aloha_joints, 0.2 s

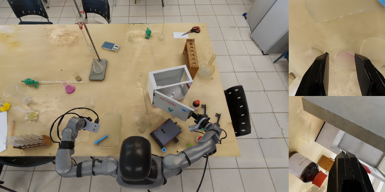R joints -77 -79 131 44 -23 -32 -66, 322 -309 113, 76 54 -37, 7 50 86, 0. L joints -115 116 -104 -5 -6 -19 -71, 238 311 153, 28 -4 -96, -91 32 -27, 33. Camera -12 -25 1024, 44 1 -90, 0 -100 -1
[-2.004, 2.016, -1.818, -0.090, -0.101, -0.339, -1.234, 0.41, -1.352, -1.384, 2.290, 0.760, -0.395, -0.567, -1.155, 0.00]

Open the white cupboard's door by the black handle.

[-2.004, 2.016, -1.818, -0.090, -0.101, -0.339, -1.234, 0.41, -1.413, -1.514, 2.298, 0.415, -0.533, -0.321, -1.099, 0.00]
